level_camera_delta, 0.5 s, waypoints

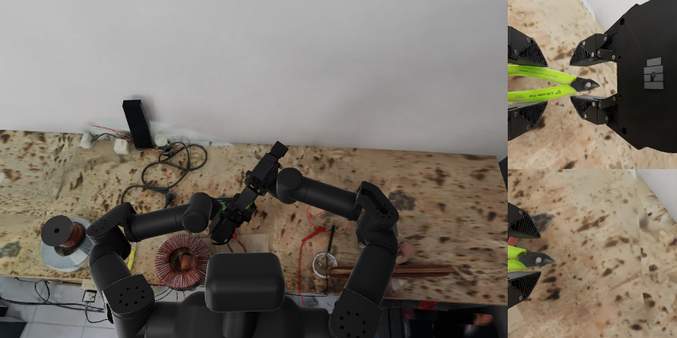R 16 1109 500, -12 97 19, 81 21 -54, 42. L -21 1119 454, 26 73 63, 80 21 -56, 43. Camera 1282, 0 89 47, 100 -1 0

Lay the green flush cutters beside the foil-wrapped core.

R500465468504488500510 L410488462499495502457
